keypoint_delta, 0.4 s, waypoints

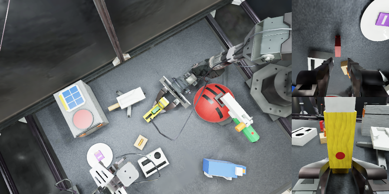R 42 732 78, -74 15 -66, -67 -1 75, 29. L -82 672 -139, 25 94 24, -67 -2 75, 24. Camera 753, 0 99 17, 100 0 0

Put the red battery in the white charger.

R500500500480500521519500478 L502518500502500500506498492
